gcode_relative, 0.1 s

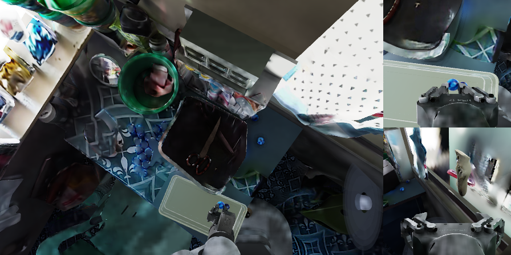R 297 -458 288, 75 33 -57, 38 -92 -3, 102. L 319 185 57, 19 -6 -98, -28 -96 0, 20. Camera 562 232 986, 6 7 -100, 0 -100 -7

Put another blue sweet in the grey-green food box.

T2 G91 G1 X-1.7 Y2.2 Z-4.2 A0.2 B0.2 C0.1 S9.5
